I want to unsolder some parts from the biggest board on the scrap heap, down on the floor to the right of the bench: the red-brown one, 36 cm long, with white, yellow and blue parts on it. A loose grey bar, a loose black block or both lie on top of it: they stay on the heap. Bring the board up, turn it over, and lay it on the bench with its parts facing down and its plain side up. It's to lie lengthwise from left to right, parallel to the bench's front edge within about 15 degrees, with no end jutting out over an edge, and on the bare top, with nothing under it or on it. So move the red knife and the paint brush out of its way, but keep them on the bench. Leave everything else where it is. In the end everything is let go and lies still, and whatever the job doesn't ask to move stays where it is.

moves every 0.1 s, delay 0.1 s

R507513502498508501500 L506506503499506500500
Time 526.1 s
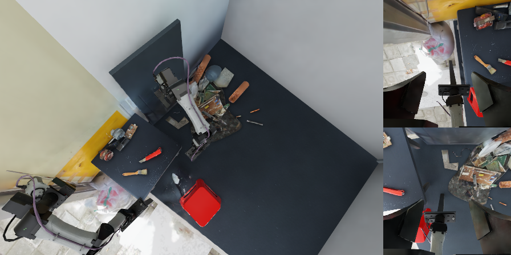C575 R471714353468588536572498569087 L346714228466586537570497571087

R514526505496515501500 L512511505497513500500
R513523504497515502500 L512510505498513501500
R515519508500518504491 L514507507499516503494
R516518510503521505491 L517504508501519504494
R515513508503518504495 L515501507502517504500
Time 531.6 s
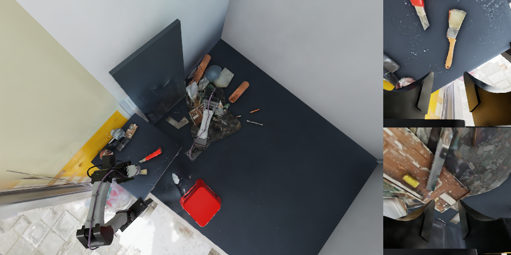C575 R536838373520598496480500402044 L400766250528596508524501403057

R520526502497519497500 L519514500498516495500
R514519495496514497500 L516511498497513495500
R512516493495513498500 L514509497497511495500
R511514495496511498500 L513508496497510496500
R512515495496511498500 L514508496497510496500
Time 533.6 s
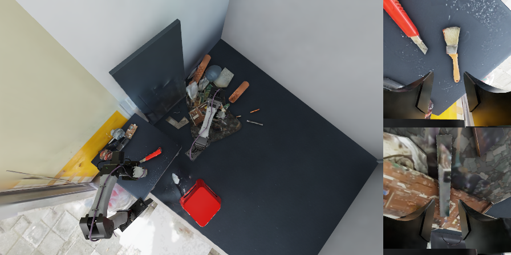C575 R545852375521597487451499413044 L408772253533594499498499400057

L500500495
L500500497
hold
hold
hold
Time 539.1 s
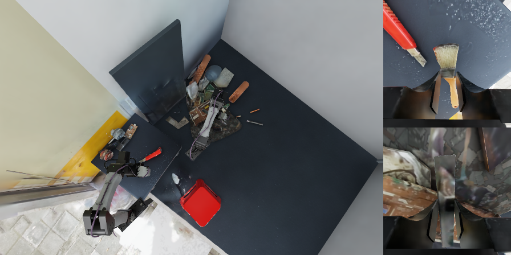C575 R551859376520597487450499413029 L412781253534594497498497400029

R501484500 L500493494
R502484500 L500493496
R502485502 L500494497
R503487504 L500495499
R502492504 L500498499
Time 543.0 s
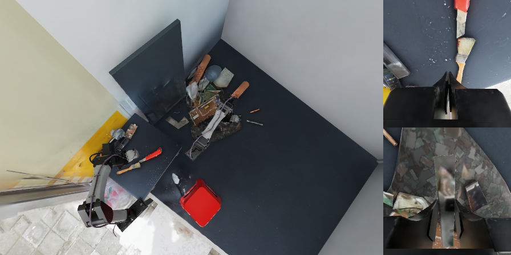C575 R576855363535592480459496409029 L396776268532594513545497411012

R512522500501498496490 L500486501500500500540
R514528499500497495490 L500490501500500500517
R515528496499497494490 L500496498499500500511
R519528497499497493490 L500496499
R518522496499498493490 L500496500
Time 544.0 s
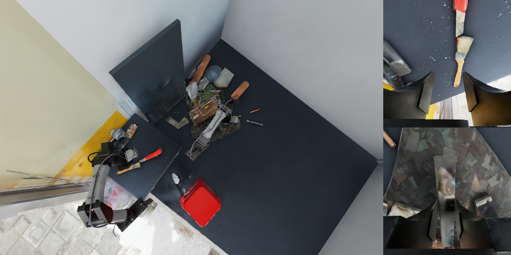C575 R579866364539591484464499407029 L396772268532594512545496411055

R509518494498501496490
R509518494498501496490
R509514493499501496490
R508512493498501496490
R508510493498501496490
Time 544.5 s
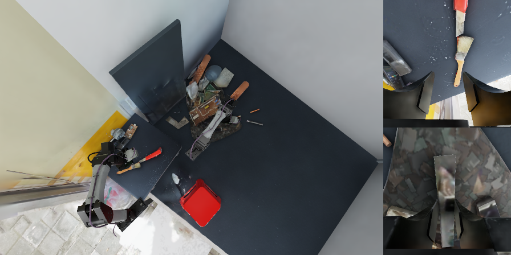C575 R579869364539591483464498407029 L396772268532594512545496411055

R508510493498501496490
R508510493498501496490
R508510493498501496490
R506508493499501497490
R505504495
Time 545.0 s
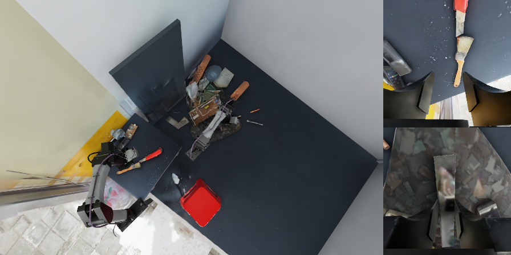C575 R580871364540590482464498407029 L396772268532594512545496411055

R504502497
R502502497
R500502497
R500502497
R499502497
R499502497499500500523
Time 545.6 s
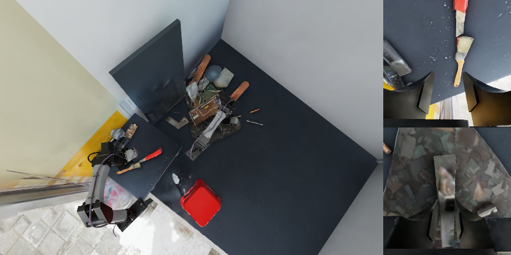C575 R582871363542589483464499407029 L396772268532594512545496411055

R499502497499500500523
R499502498499500500521
R498502500
R500500500500500500500
hold
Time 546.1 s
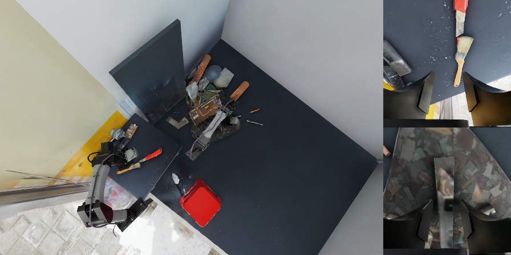C575 R582871363543588481464498407051 L396772268532594512545496411055

hold
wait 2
R498500500
R499492501 L503508492500507501500
R500484502 L507517484500515501500
R502477504 L508527478500519502500
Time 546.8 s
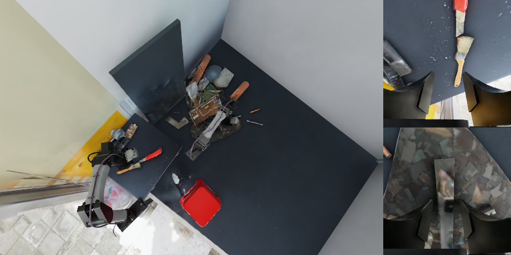C575 R583871363543588481463498407051 L396773268532594511543496410055

R503469505 L510532475501522502500
R504456507 L507536486503517502500
R506445510 L503540496505512502500
R505444511 L500539502505507502500
R499448511503501503500 L500530503504505501500
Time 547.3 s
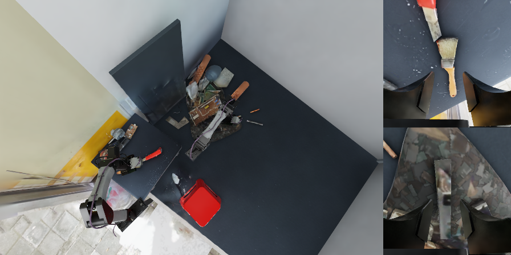C575 R583863363543588481463498407051 L399785260534594504527494404055

R490453509503503506500 L500521502502503501500
R475465511505506513500 L500515500
R464474517509509519500 L501513496
R456481522512512523500 L501513494
R452483525513513525500 L502513493498502500500
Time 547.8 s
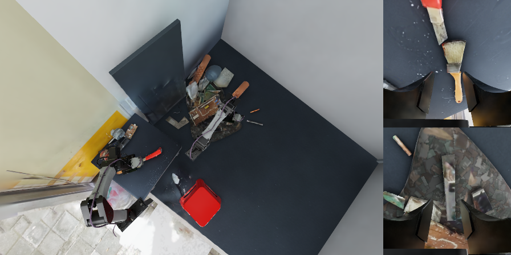C575 R581853365536592483458500409051 L398788262533594508525499403055

R451480531515514525500 L501512493497502500500
R451477537516514525500 L501508496
R452475540517514525500 L500503498
R452473541517514525500
R453473541518515525505
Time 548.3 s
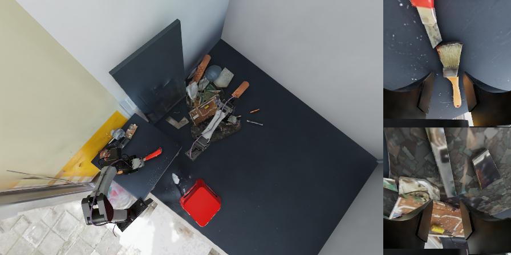C575 R565853371507599493443498418051 L399791261533594505523497403055

R452472541517515525505
R462473533513511520500
R463474530512510519500
R464475527512509519500
R463476526512509519500
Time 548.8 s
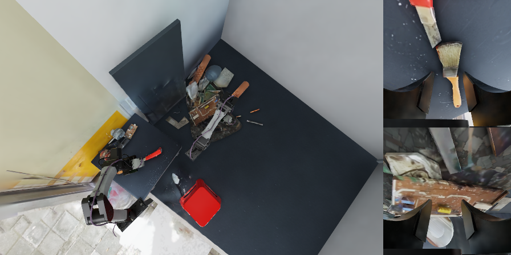C575 R556852378490599505433497426056 L398791261533594505523497403055

R470477523510507515500
R473478524510506513500
R475479523510505512500
R476479521509505512500
R476480520508505512500
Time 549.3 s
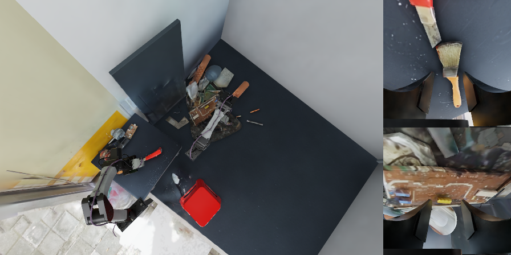C575 R550850382480597513428494431056 L398791261533594505523497403055

R477480519508504511500
R476481517508504511500
R476482516508503512500
R478482515507503511500
R481483515506502509500
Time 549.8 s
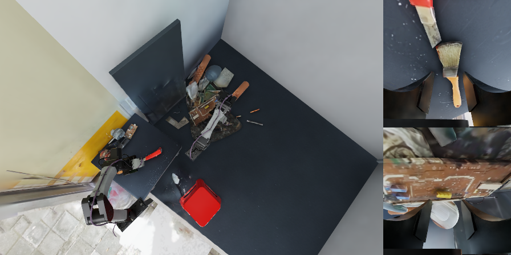C575 R547849385474595519425493434056 L398791261533594505523497403055

R482484512505501508500
R483485510504500508500
R483485509504500507500
R484485508504500507500
R484485508503500507500
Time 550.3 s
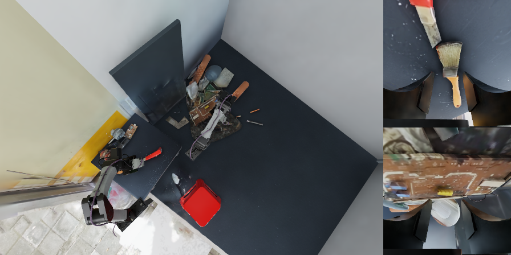C575 R545849386473594520424492435056 L398791261533594505523497403055

R486486508503500506500
R492486508503500504500
R497488506503501503500
R501491505
R501495502
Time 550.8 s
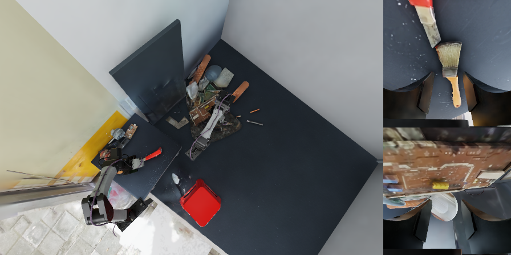C575 R542845388468592524425491435056 L398791260533594505523497403055

hold
R501501497
R501501498
R501501499
R501501499
R501501499
R501501499
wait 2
L500500501501500500460
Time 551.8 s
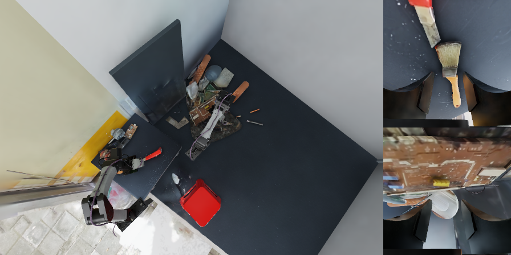C575 R542845388468592524425490435056 L398791260533594504523496403055

L500500501501500500460
L500500501501500500461
L500499501501500500472
L500499501501500500472
L500500501501500500472
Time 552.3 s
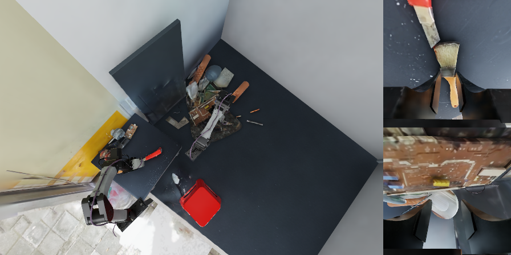C575 R542845388468592524425490435056 L399791260533594504523496403028

L500487502
L500475502
L500463503
L500455506
L500466506
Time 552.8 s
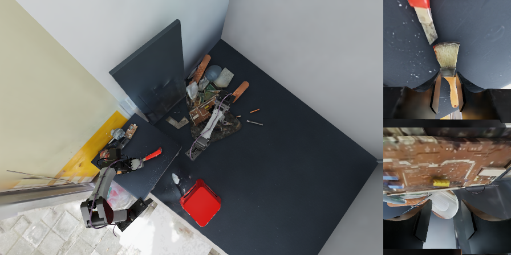C575 R542845388468592524425490435056 L399784260533594505523497403028

L501480502
L501492498
L501494501
L500494504
L500494505
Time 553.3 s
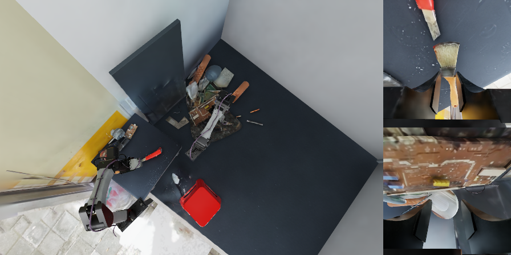C575 R542845388468592524425490435056 L399780259533594504523496403028

L500494505
L500496504
L500499502
hold
hold
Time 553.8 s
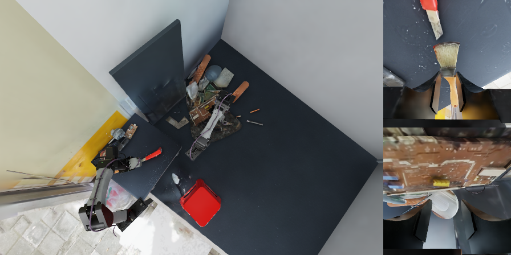C575 R542845388468592524425490435056 L398779261533594505523497403029

hold
L494501510500492500490
L487501519500485500490
L481503526499478500490
L477506528498474500490
L474508529499472500490
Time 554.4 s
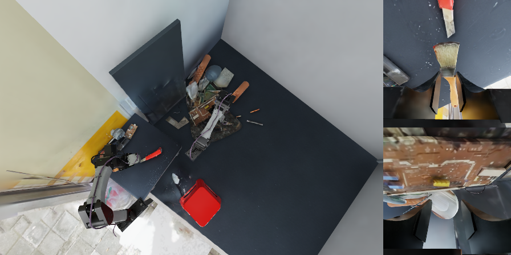C575 R542845388468592524425490435056 L396777266532594509534498406029

L474507531500472501490
L476513529501474501490
L479519526501478501490
L484519518501484501490
L488520513501489501490
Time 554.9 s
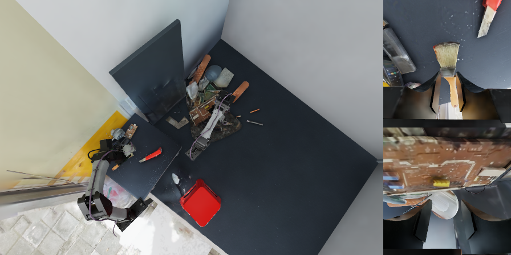C575 R542845388468592524425490435056 L389781274529595516560495420029

L490519511502493501490
L491521509502495501490
L492523506502496501490
L493524503501497501490
L494524501500497501490
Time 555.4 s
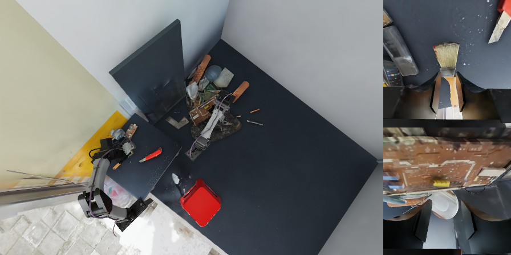C575 R542845388468592524425490435056 L389783277528594519563497423029

L494525500499497501490
L494525499499497501490
L494523498499497501490
L494520498
L494517498
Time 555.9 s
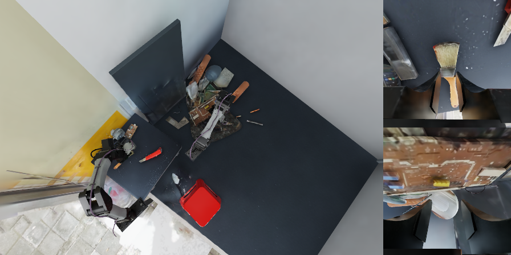C575 R542845388468592524425490435056 L388786278527594519564498423029

L495517497
L495517497
L495516496
L495513497
L496507499
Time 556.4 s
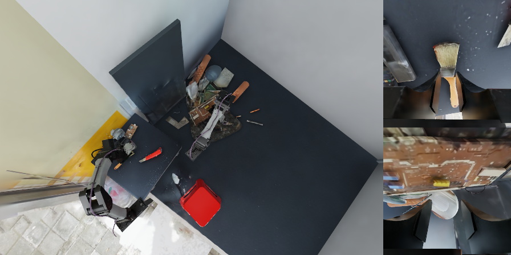C575 R542845388468592524425490435056 L388789277527595519565497424029

L498502501
hold
hold
hold
hold
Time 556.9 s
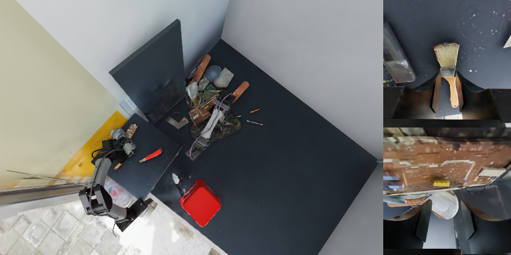C575 R542845388468592524425490435056 L387790277526595520566498425029

L501500499499500499528
L501500499499500500528
L501500500500500500525
hold
hold
hold
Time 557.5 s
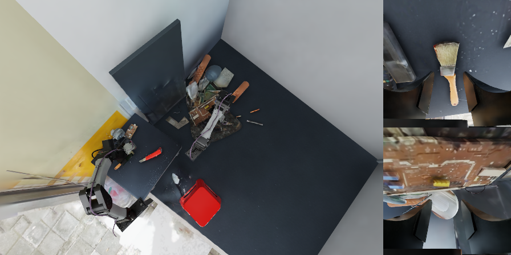C575 R542845388468592524425490435056 L387791277526595519566497425056

hold
L500492500
L500484499
L500476501
L500468501
L504454504502501500500
L508444504503502500500
L523450504504503498500
L537460503505505497500
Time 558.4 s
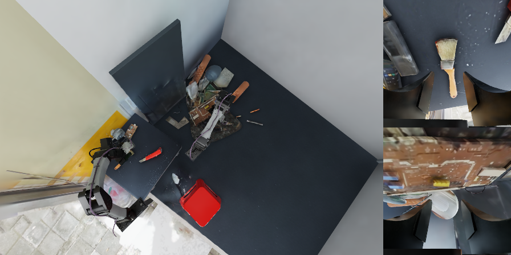C575 R542845388468592524425490435056 L387783278526595518566496425056

L547472501505506496500
L550479502505506495500
L550482501505505493500
L550484504506504493500
L536484505506502494500
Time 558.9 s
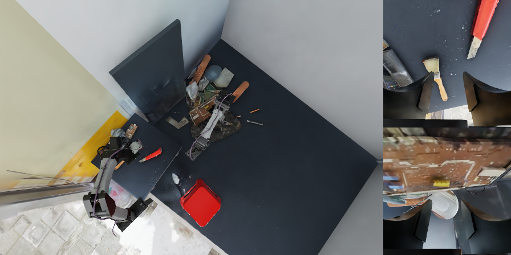C575 R542845388468592524425490435056 L405779277530594516559494419056

L537483507508503493500
L540482508508503493500
L545482508509504493500
L540481508508504493500
L534482507508503493500
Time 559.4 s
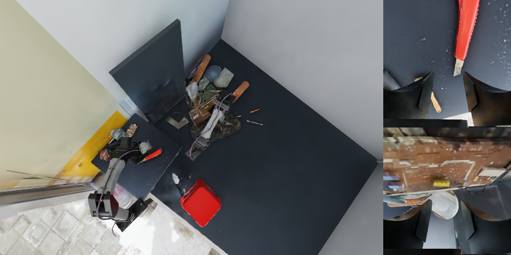C575 R542845388468592524425490435056 L417780278534593516555494417056

L529481508508502493500
L527482507508502494500
L527482506507503494500
L525482505507503494500
L521482506507503494500
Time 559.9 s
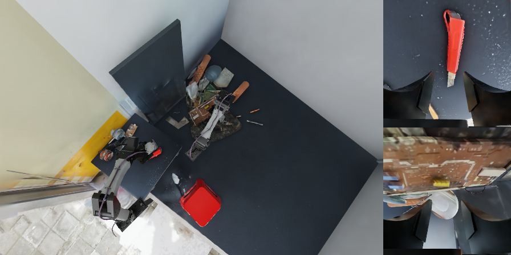C575 R542845388468592524425490435056 L426779279537591517553494416056

L519482506507503494500
L518483505506503495500
L519483505506503495500
L519483505506503495500
L516483506506502495500
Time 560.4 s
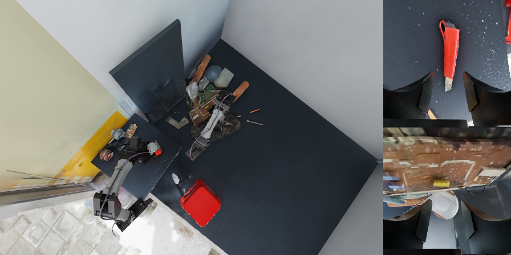C575 R542845388468592524425490435056 L430779279538591518552495414056

L512483506506502495500
L510483506506501495500
L510484506506502495500
L509484505506502495500
L509484505505502496500
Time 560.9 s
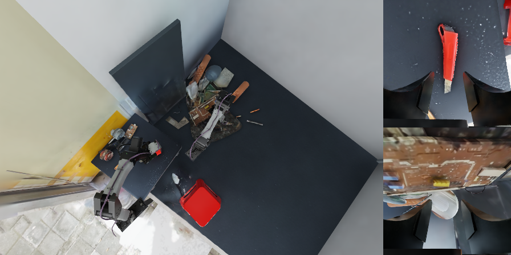C575 R542845388468592524425490435056 L431779280539590518552495414056

L508485504505502496500
L506487503504501497500
L504491503503501498500
L502496501
L501500500
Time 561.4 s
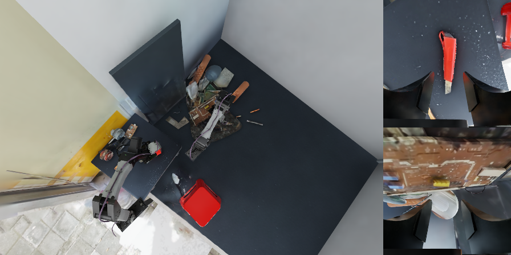C575 R542845388468592524425490435056 L433775281543588522550497414056

L500501501
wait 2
L499514500
L499524500500501501500
L499533499
L499528498498502501500
L499528500
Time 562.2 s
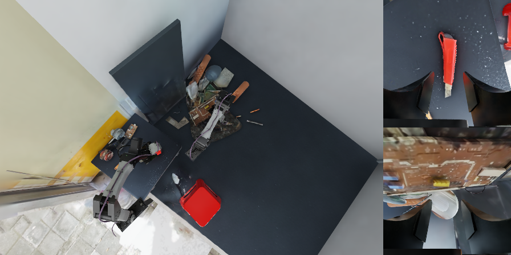C575 R542845388468592524425490435056 L433779281543587523550498413056

L499530500
L499533497497502501500
L498532496497502501500
L498529496497502501500
L498526497497502501500
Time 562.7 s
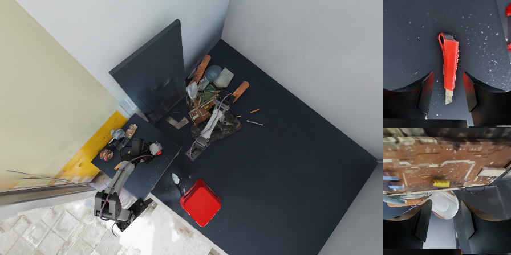C575 R542845388468592524425490435056 L434784281544587524550499413056

L498526497497501501500
L498527496496501501500
L498526495496501501500
L498523495496501501500
L497521494496501502500
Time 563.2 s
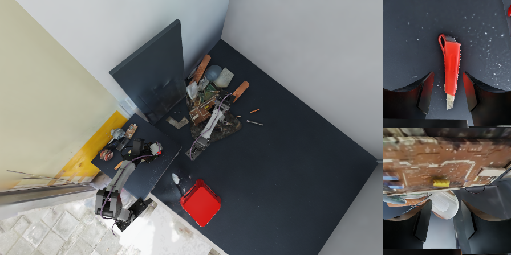C575 R542845388468592524425490435056 L434787282544586525550499413056

L497519494496501502500
L497519493496501502500
L497519493495501502500
L497519493495501502500
L497516494496501502500
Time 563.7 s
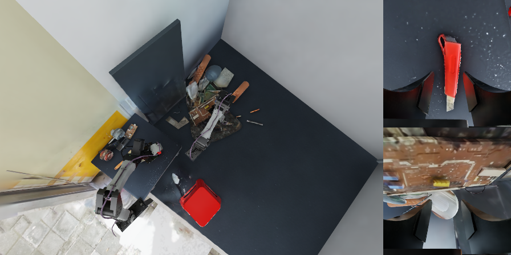C575 R542845388468592524425490435056 L434788282544587524550499413056

L498510495
L498503499
L499500501
hold
L499500501500500500460
